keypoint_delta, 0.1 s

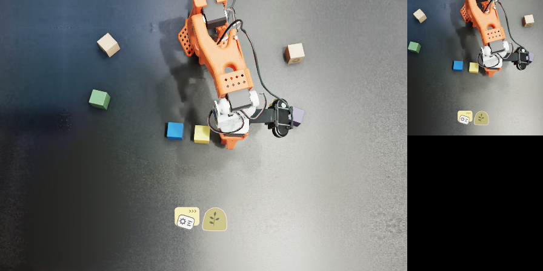R 53 657 155, 0 100 -1, 8 1 100, 38. Camera 705, 0 98 22, 100 0 0

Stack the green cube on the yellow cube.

R500494504499499495500499504
